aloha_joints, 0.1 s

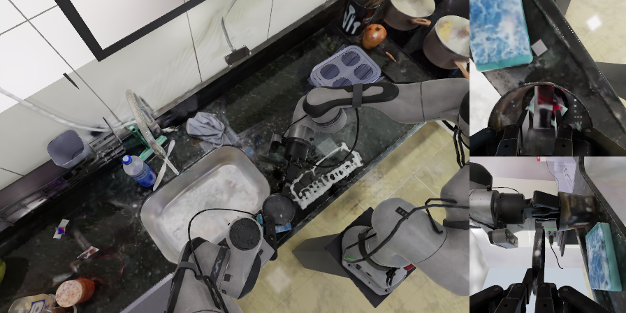R joints 99 -69 -122 -129 1 98 -39, 299 -196 125, -56 82 -3, 2 -3 -100, 10. L joints -16 7 -30 -155 11 160 68, 266 5 50, -1 0 -100, -81 58 1, 34. Camera 254 44 1027, 25 -19 -95, -61 -80 0
[-0.287, 0.120, -0.526, -2.702, 0.185, 2.797, 1.192, 0.39, 1.733, -1.210, -2.135, -2.243, 0.018, 1.706, -0.673, 0.11]

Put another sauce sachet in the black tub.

[-0.289, 0.117, -0.519, -2.707, 0.197, 2.803, 1.182, 0.39, 1.733, -1.210, -2.135, -2.243, 0.018, 1.706, -0.673, 0.00]
